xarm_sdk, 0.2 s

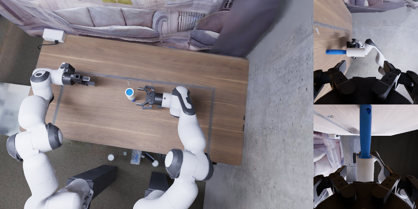R 621 -39 140, 0 100 -1, -100 0 -1, 85. L 654 233 220, 0 -100 0, 0 0 100, 85. Camera 348 -203 1426, 18 3 -98, 14 -99 0
right.set_servo_cartesian([621.2, -39.5, 139.9, -140.2, 89.2, -50.3])
right.set_gripper_position(848)
left.set_servo_cartesian([654.0, 233.0, 220.3, 89.8, 0.1, 0.0])
left.set_gripper_position(848)

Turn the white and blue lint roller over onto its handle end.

right.set_servo_cartesian([622.6, -86.7, 147.6, -232.0, 89.6, -141.9])
right.set_gripper_position(850)
left.set_servo_cartesian([654.0, 233.1, 220.2, 89.8, 0.1, 0.0])
left.set_gripper_position(849)
